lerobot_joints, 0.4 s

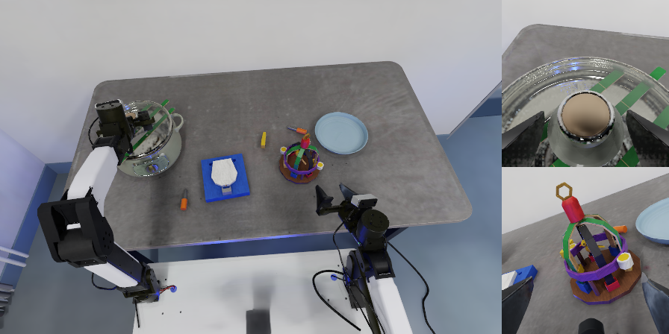R joints 2 -1 1 -11 -15 23, 231 -246 132, 94 29 -20, 19 -89 -42, 88. L joints 3 93 70 -7 -6 -4, 488 355 197, 83 17 -54, 20 -98 0, 68. Camera -118 -3 891, 50 -2 -87, -7 -100 -2
{"right_j1.pos": 1.8, "right_j2.pos": -1.0, "right_j3.pos": 0.7, "right_j4.pos": -10.7, "right_j5.pos": -15.1, "right_j6.pos": 23.0, "right_grip.pos": 100, "left_j1.pos": 3.4, "left_j2.pos": 93.5, "left_j3.pos": 69.7, "left_j4.pos": -6.9, "left_j5.pos": -6.5, "left_j6.pos": -3.6, "left_grip.pos": 77}

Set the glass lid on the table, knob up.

{"right_j1.pos": 1.8, "right_j2.pos": -1.0, "right_j3.pos": 0.7, "right_j4.pos": -10.7, "right_j5.pos": -15.1, "right_j6.pos": 23.0, "right_grip.pos": 100, "left_j1.pos": 3.6, "left_j2.pos": 94.7, "left_j3.pos": 70.6, "left_j4.pos": -6.3, "left_j5.pos": -6.3, "left_j6.pos": -3.5, "left_grip.pos": 30}
